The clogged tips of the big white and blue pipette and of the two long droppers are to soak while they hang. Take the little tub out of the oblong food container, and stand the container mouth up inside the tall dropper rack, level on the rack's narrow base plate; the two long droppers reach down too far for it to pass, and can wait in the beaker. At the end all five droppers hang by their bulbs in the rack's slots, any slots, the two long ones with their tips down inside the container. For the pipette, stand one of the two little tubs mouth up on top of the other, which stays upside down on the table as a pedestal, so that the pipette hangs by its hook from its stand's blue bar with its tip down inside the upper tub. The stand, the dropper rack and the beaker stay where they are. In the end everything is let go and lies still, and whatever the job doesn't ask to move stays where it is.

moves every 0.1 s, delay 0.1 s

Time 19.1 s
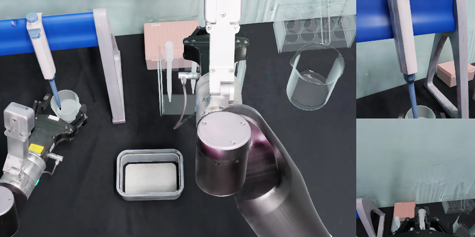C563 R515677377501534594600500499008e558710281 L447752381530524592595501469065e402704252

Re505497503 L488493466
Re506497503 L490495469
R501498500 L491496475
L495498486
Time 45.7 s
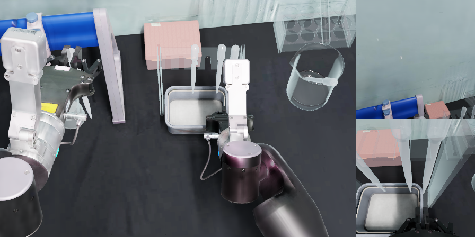C563 R526756384500566575600500500005e568720267 L465678365514529595599499486008e401698261

R500500511
R500502506
R500502502500500500514
R500501501500500500511
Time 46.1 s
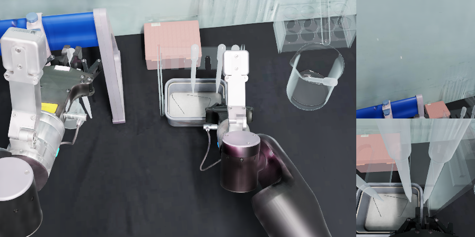C563 R526757387500566575600500500006e567718270 L465678365514529595599499486008e401698261

R500501500500500500509
hold
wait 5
R500492491
R500484482
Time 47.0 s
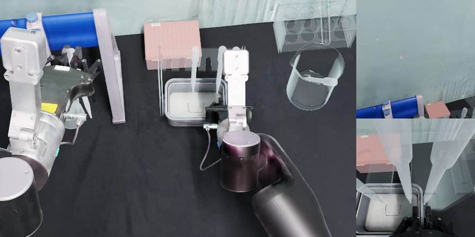C563 R526756386500566575600500500015e568719268 L465678365514529595599499486008e401698261

R503478476502500501510e514508483
R507478474505500501510e519509478
R522479475515499499507 L512498503
R534481476522498500500 L524495506
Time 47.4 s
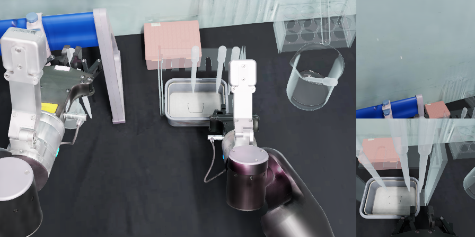C563 R529745378499557582600502500024e577721259 L465678365513529595599499486008e405698263

R549486471528497499500 L544491511
R555484468533497498500 L556487514
R555488465532497498500 L565486515
R553489467530497498500 L565485516
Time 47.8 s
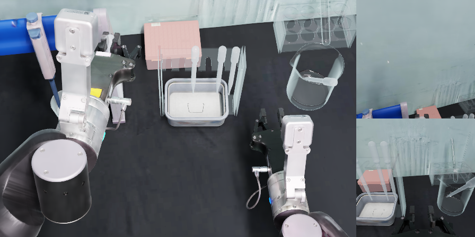C563 R549735368494512599600503505024e597719241 L484675371513529595599499486008e419698275

R549491480525498498500 L555487521500500501500
R545494491520499498500 L546489525e546488522
R535492509514500499500 L529492531e531487516
R529493521508501499500 L519497533
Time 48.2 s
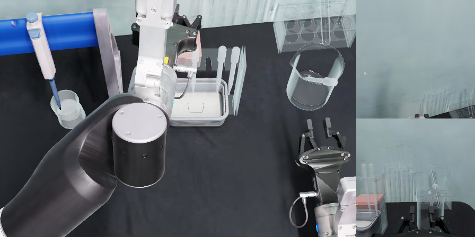C563 R565731364491482598600500509024e604715234 L503671381514529595599500485008e435694285

R518490523504501500500 L505498529
R511492519 L502499522
R505496511 L501499511
R503498505 L501498504
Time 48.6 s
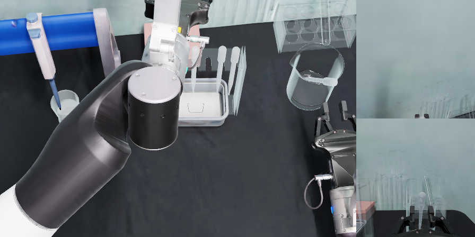C563 R570728371492478597600500508024e604715238 L503671390513529595599500486008e438690289

L502498500
hold
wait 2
R500498509 L501504500501500500500
R500496518 L501508499
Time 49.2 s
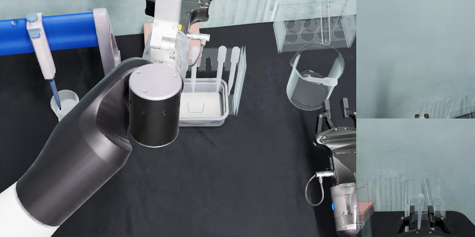C563 R570728373492478597600500508024e603716240 L504671390513528595599500486008e438690288

R499493521 L501517499501501500500
R499493521 L500521499
R499495518 L499525499
R499496515 L499528499
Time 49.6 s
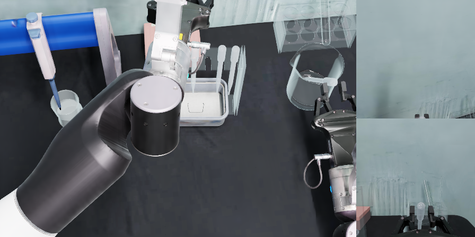C563 R570726381492478597600500508024e600716245 L504677390514527595599500485008e437693287

R499498508501500500495 L499526500
R499499502501500500495 L499528500
R499500500500500500495 L499533501
R499500500500500500495 L498536501e493507493
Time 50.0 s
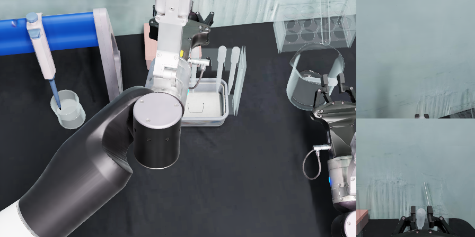C563 R570726383492478597600500508020e599717247 L505687390514527595599500485008e435696284

R499500499500500500495 L498538500
R499500499500500500495 L498537500
R499500499500500500495 L498537500
R499499500500499500495 L498536500
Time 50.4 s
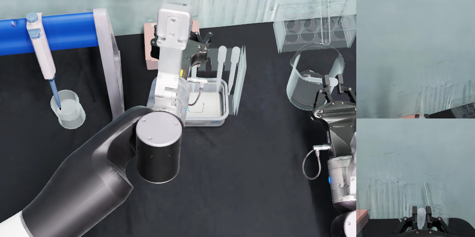C563 R570726383493478597600500507014e599717247 L504700390514527595599500485008e433699281

R499499500500499500495 L498530500
R500500499500500500495 L498525500
R500489503498500500495 L499519500
R499477506496500499495 L499516500
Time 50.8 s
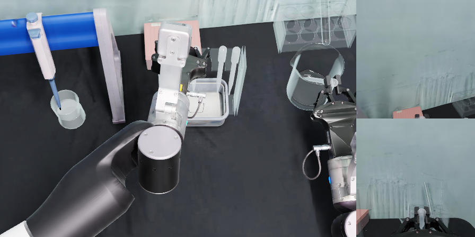C563 R569726383492480598600500508008e601715247 L504710390514527595599500485008e433702279

R500461509491500499495 L499510500500500501514
R500451511486500499495 L499505500500500500507
R499440512485499499508 L499502500
R498438513485499499500 L499502500
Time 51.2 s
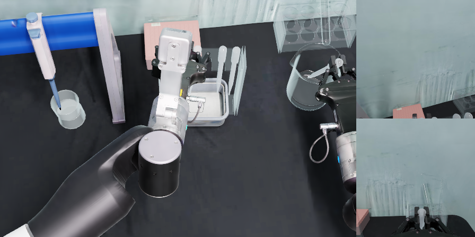C563 R570711388492501600600501508008e606709251 L504712390514527595599500485016e433702279

R498435516485499499500 L498493498
R498432518486500499500 L498484495
R496434517489500499500 L497481487
R492440514491500499500 L497483481
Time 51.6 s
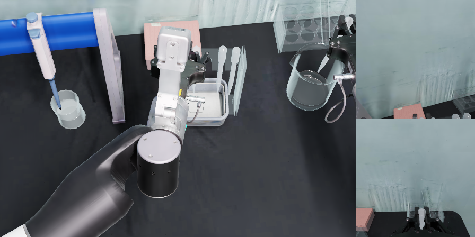C563 R569690394492525596600500508008e607702263 L504707387514527595599500486015e431703278

R484455507493501500500 L493490469500501500500
R475463501495501500500 L490494460499503501500
R459478491497501500500 L480498463498511501540
R449483484 L473499469498518501540
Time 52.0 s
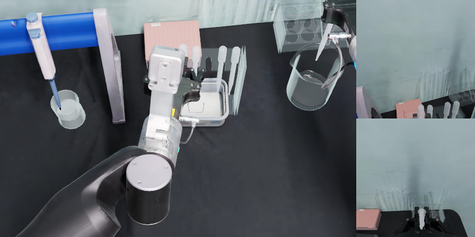C563 R561677394496535594600499504008e597699276 L502704373522529593597500477025e420702272

R438490479501500501500e468510515 L458501478497523503534
R437492477501501501500e466507515 L457503480496527503515
R438491477 L453502487498524504505
R438491478501500501500 L459500489498521503500
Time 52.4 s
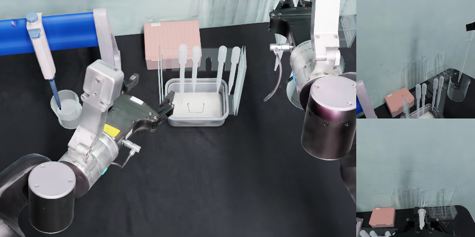C563 R538674385498534594600500502008e582703282 L488706363554534577582499443059e397692260

R446492482501501501500 L468501493498515503500
R451494485500500501500 L473501497499511502500
R464495497 L486500499500506501500
R469499506499500501500 L491501503
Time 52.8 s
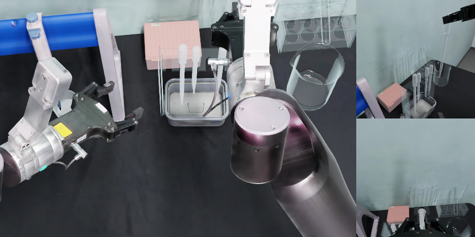C563 R520672379499534594600500501008e566705285 L479706360566537566571500429059e389683254

R485499520
R491498528
R500499526
R503498519
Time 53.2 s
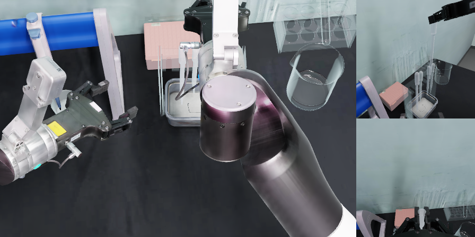C563 R515672388499534594600500501008e561701288 L479706361566537566571500429059e388683254

R503499510
R502499503
hold
Re504497502
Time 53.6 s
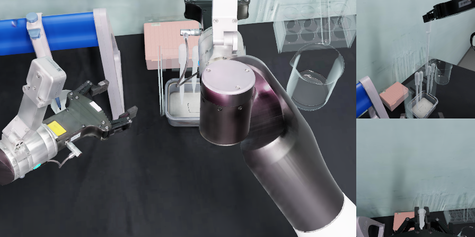C563 R515671390500534594600500500008e562699290 L479706361566537566571500429059e388683254

R501504501
R502508502e502503498
R502515501
R501521500
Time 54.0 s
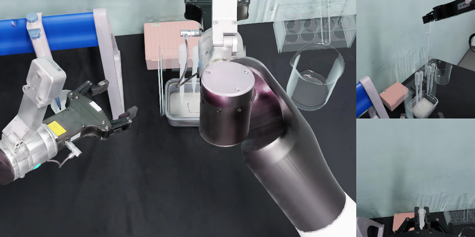C563 R515674391500534594600500500008e564700289 L479706361566537566571500429059e388683254

R501524500
R501524500
R501526499
R501527499
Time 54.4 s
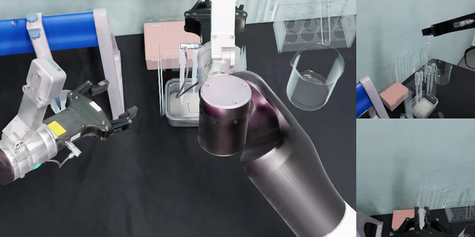C563 R515683391500534594600500500008e566703286 L479706361566537566571500429059e388683254

R501531499
R501535499
R501539499e503514486
R501539499e501514486
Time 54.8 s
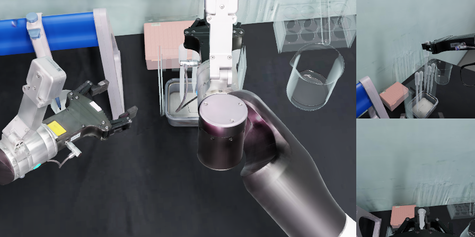C563 R515694391500533594600500500008e569707282 L479706361566537566571500429059e388683254

R500539499
R501537499
R502531499
R502525499
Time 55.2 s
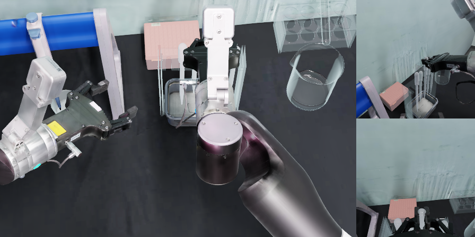C563 R515707391500534594600500500008e570711278 L479706361566537566571500429059e388683254

R501519499
R501517499
R501510499499501499514
R501505499499500499508
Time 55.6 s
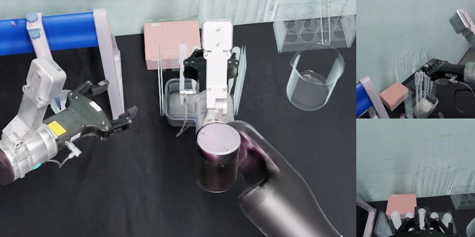C563 R516713391500534594600500500011e571712277 L479706361566537566571500429059e388683254

R500501500500500500505
hold
hold
hold
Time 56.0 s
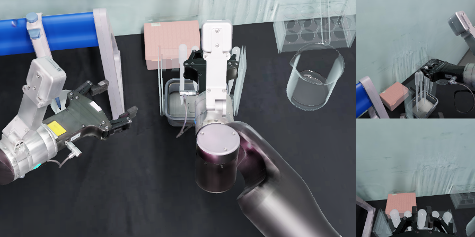C563 R515713391500534594600500500017e571712277 L479706361566537566571500429059e388683254

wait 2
R500491497
R500482494
R498480484
R497483476
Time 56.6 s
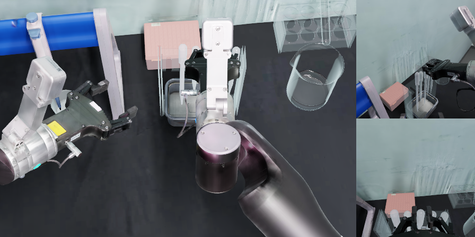C563 R516708388501534594600499499017e571713276 L479706361566537566571500429059e388683254

R500490466
R505493461
R519495463500499500540e510518469
R531497468500499500540e516517465
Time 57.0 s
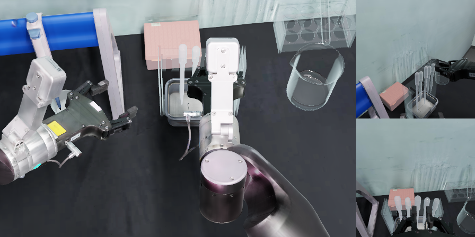C563 R519705374500534594600499500027e575717269 L479706361566537566571500429059e388683254

R540500475499501501533
R542500480500501501514
R535498486500500500505
R528499489
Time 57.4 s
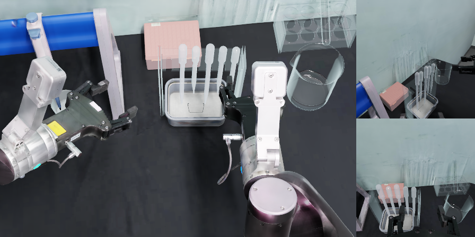C563 R534704367500534594600500500060e583720259 L479706361566537566571500429059e388683254

R514499494e506502488
R506500497e499503494
hold
hold
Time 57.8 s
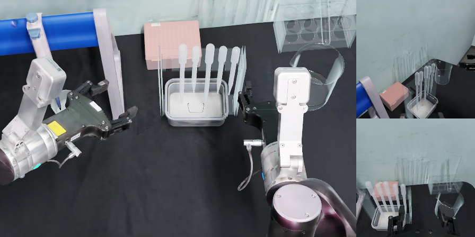C563 R538704366501535594600499500060e586721255 L479706361566537566571500429059e388683254

hold
hold
hold
hold
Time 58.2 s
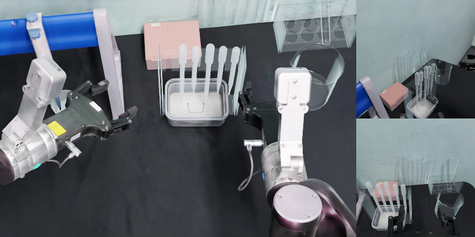C563 R538704365500535594600500500060e586721255 L479706361566537566571500429059e388683254

hold
hold
hold
hold
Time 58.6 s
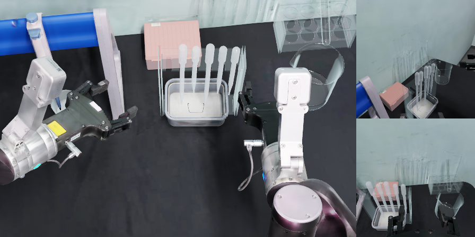C563 R538704365500534594600500500060e586721255 L479706361566537566571500429059e388683254

hold
hold
hold
hold
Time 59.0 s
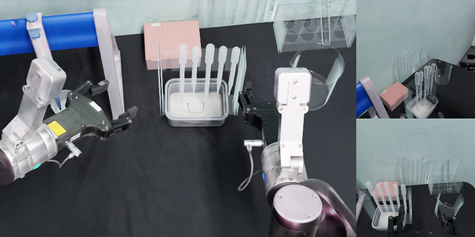C563 R538704365500534594600500500060e586721255 L479706361566537566571500429059e388683254

done
